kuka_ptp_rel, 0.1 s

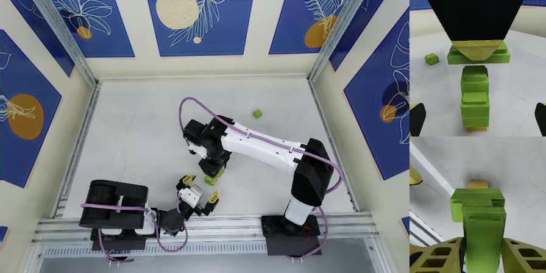R joints 56 101 86 -76 0 4, 180 -40 129, -1 -1 -100, 79 -62 0, 30. L joints -91 104 10 83 -53 -8, 131 -1 98, 79 -61 -11, -61 -79 -1, 92. Camera -112 -6 851, 51 0 -86, -2 -100 -1

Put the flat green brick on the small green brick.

R: PTP_REL {A1 0.10, A2 0.17, A3 -0.35, A4 0.70, A5 0.08, A6 -0.04}
R: GRIP(18.3)
L: GRIP(93.0)
